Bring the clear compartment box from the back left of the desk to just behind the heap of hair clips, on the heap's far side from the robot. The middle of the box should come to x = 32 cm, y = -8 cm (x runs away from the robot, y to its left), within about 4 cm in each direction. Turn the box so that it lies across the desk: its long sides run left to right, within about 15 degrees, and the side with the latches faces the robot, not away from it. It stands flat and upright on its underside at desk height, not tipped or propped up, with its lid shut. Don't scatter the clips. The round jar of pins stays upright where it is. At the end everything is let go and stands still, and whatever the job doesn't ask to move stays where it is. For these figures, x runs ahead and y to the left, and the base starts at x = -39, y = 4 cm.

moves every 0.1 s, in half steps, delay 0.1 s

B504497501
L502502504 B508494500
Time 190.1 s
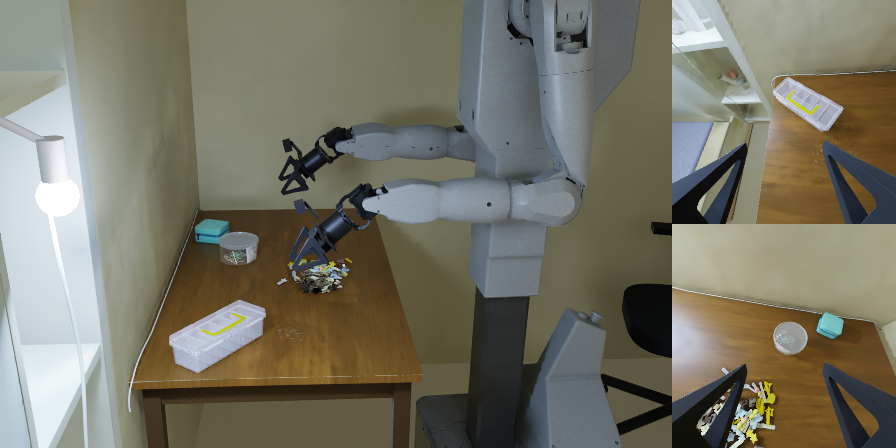C520 R459658770421562499487485598089e609629781 L474661630423562483490514598089e624629654 E500558

L502502504 B512492500
L502502504 B515490500
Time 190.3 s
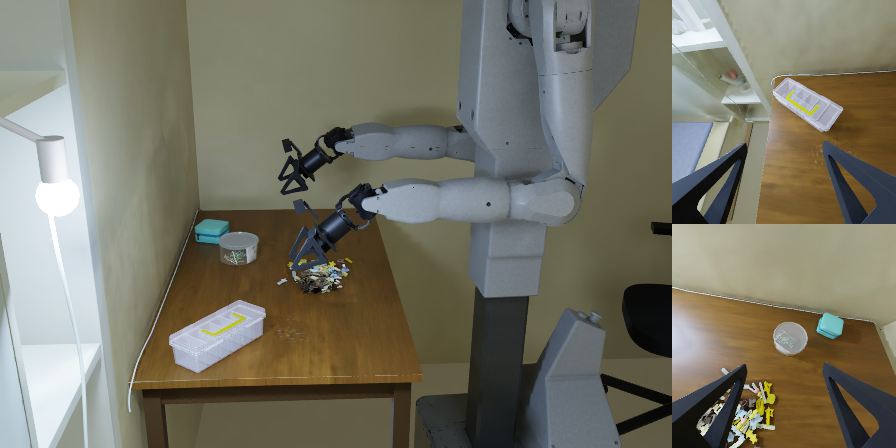C520 R458658771421562499487485598089e608629781 L473661630423562483490514598089e623629654 E500558

B516489500
B516488500
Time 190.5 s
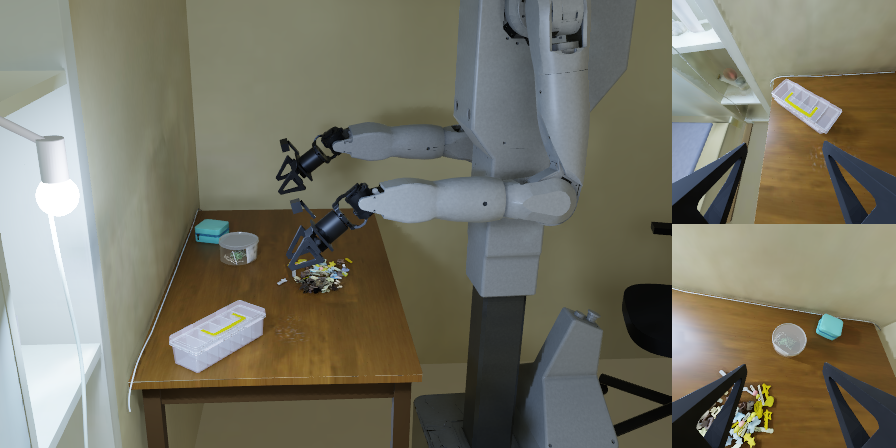C520 R456658772421562499487485598089e606629782 L471661632423562483490514598089e621629656 E500558

B516488500
B516488500
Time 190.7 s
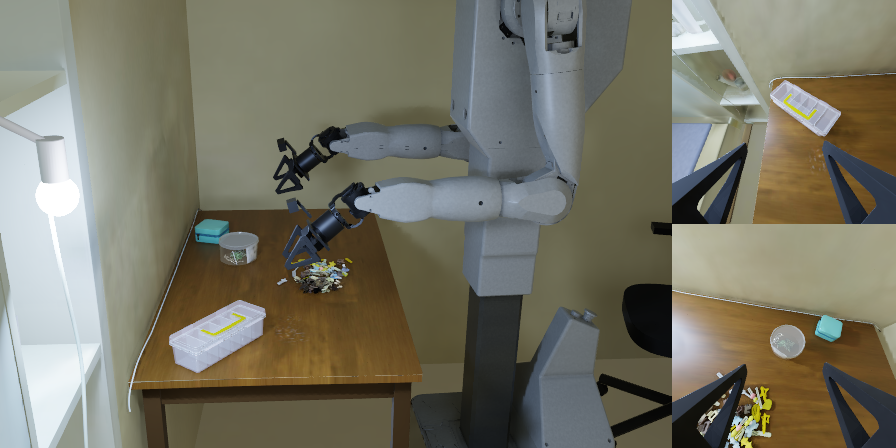C520 R454658773421562499487485598089e604629784 L469661633423562483490514598089e618629657 E500558

B517488500
B517489500
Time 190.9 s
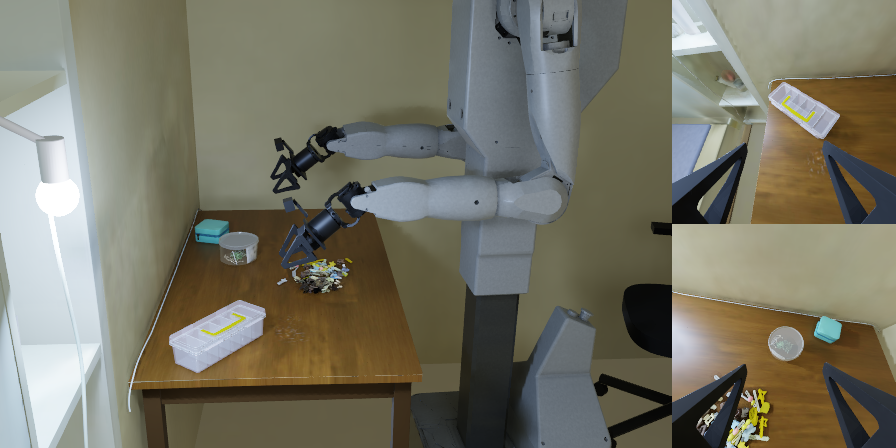C520 R452658774421562499487485598089e602629784 L467661634423562483490514598089e617629658 E500558

B517489500
B516489500
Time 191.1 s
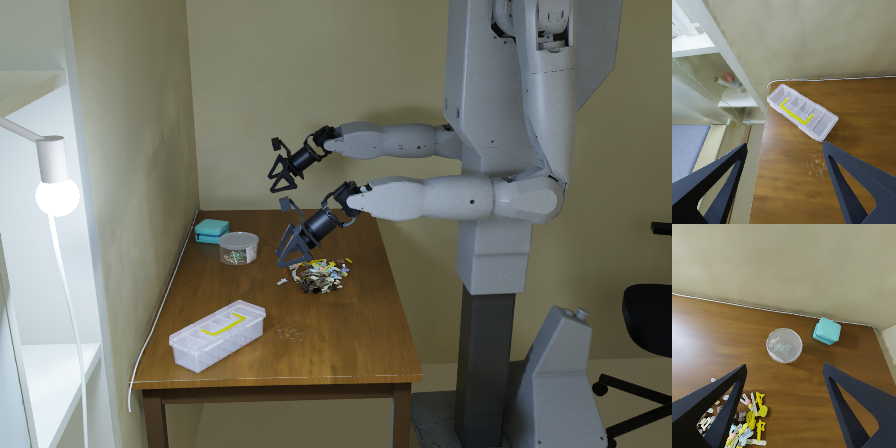C520 R449658776421562499487485598089e600629786 L464661635423562483490514598089e614629659 E500558

B516488500
B516488500
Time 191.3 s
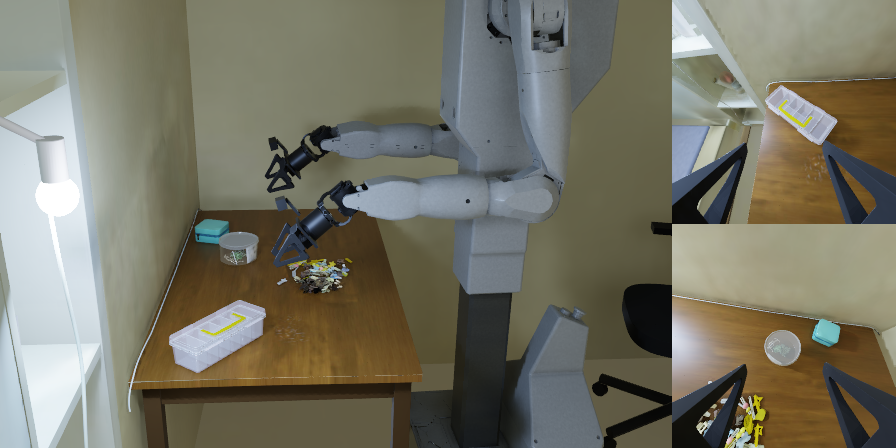C520 R448658776421562499487485598089e598629787 L463661636423562483490514598089e612629660 E500558

B516488500
B516488500
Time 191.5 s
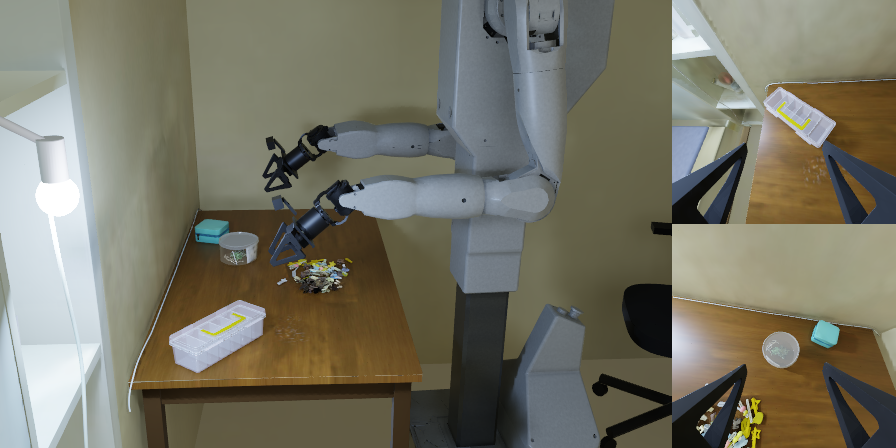C520 R446658778421562499487485598089e596629788 L461661637423562483490514598089e610629661 E500558

B516488500
B516489500
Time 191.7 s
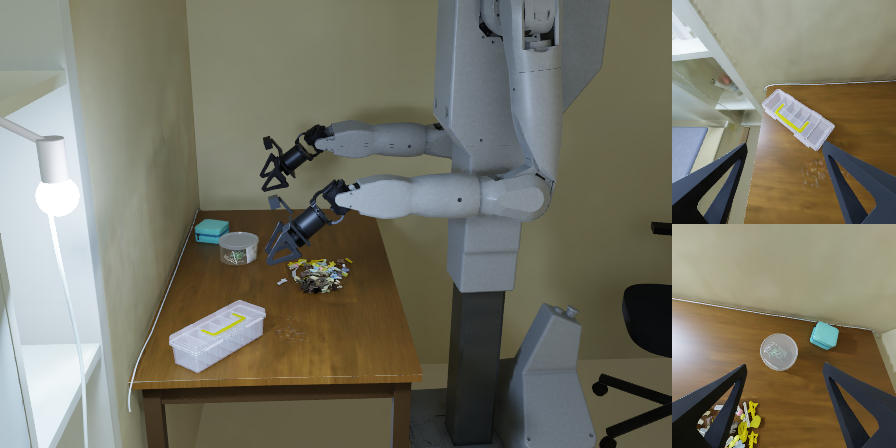C520 R443658779421562499487485598089e594629789 L459661638423562483490514598089e608629662 E500558

B516489500
B516489500
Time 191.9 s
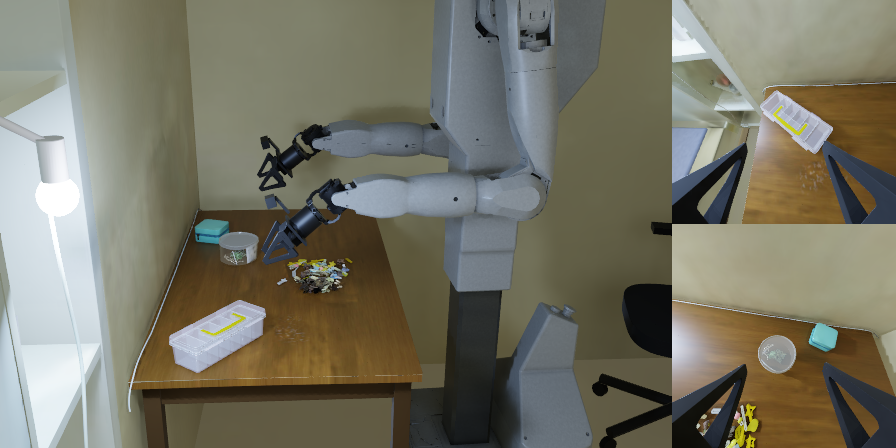C520 R441658780421562499487485598089e592629790 L456661640423562483490514598089e606629664 E500558

B516489500
B516488500
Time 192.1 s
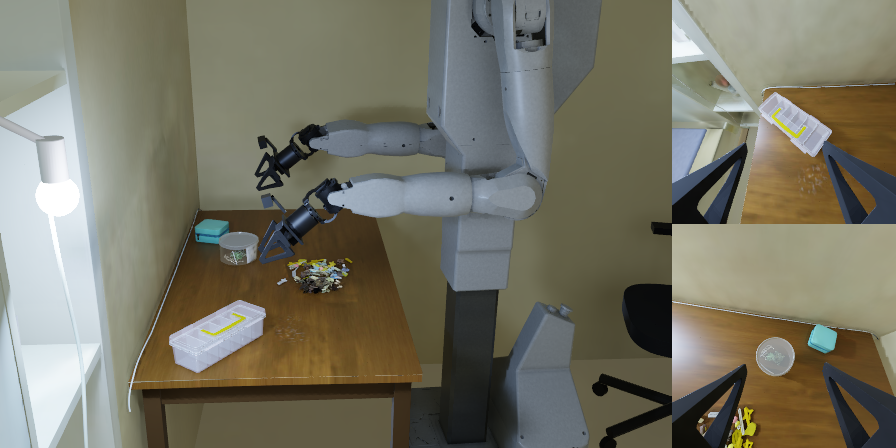C520 R439658781421562499487485598089e589629792 L454661641423562483490514598089e604629665 E500558

B516488500
B516488500
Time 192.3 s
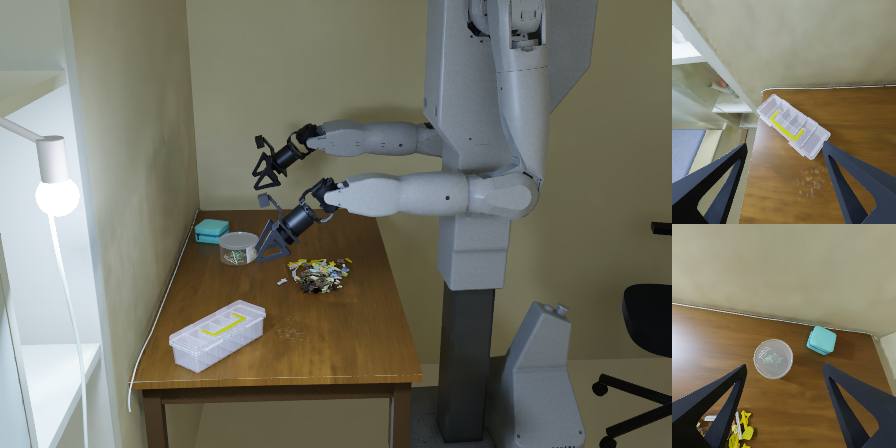C520 R437658782421562499487485598089e587629793 L452661642423562483490514598089e602629666 E500558

B516488500
B516489500
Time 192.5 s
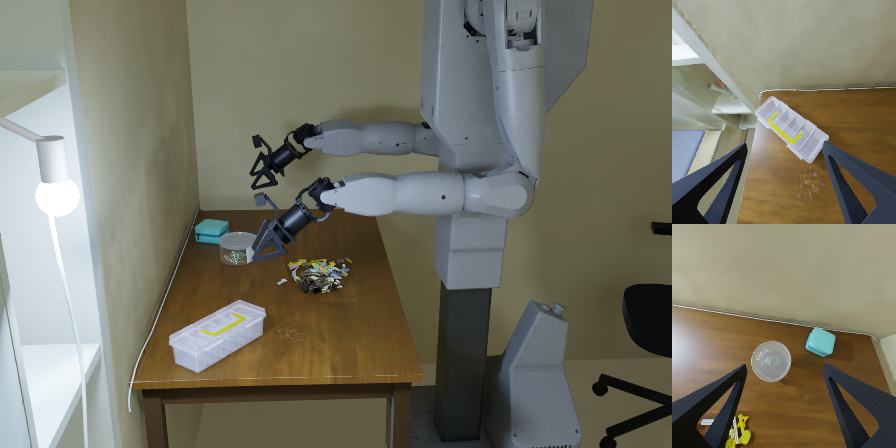C520 R435658784421562499487485598089e585629794 L450661643423562483490514598089e600629667 E500558

B516489500
B516489500
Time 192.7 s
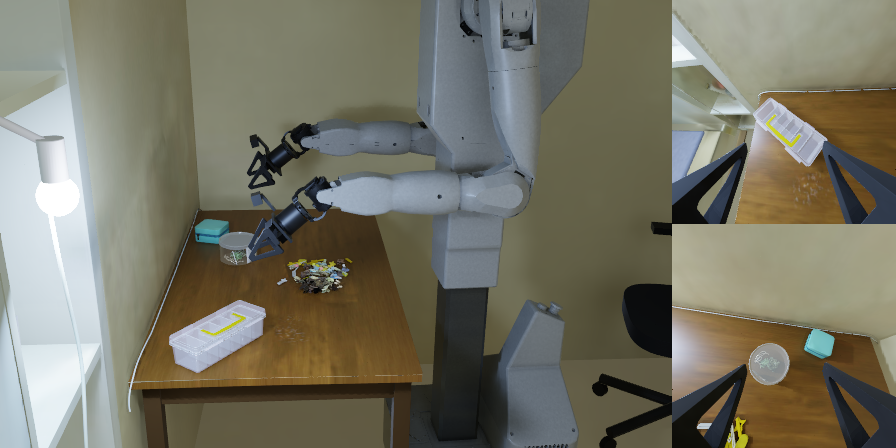C520 R433658785421562499487485598089e583629795 L448661644423562483490514598089e598629668 E500558

B516488500
B516488500
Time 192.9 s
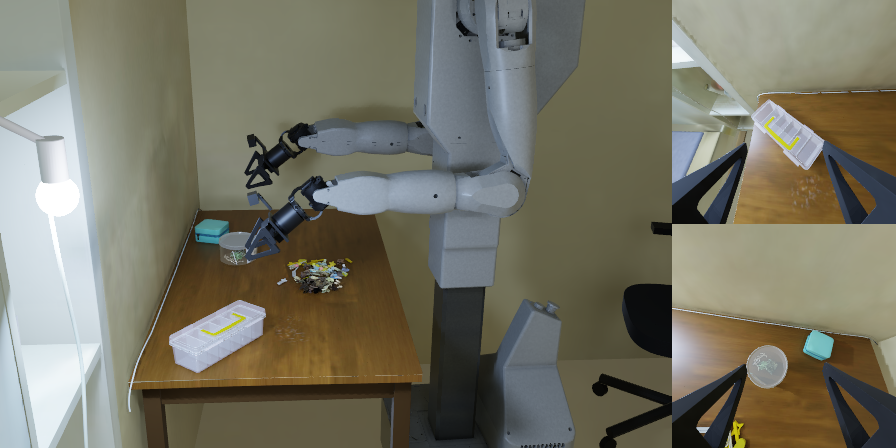C520 R431658786421562499487485598089e581629796 L446661645423562483490514598089e596629669 E500558

B516488500
B516488500
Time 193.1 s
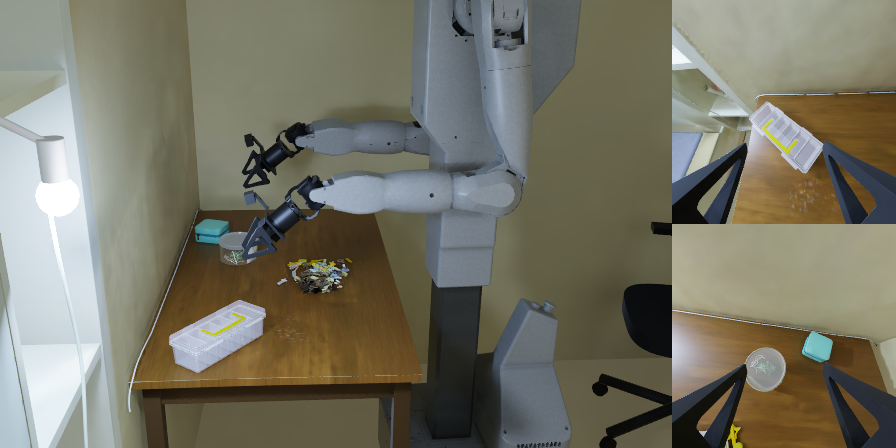C520 R429658787421562499487485598089e579629798 L444661647423562483490514598089e593629671 E500558

B516489500
B517489500
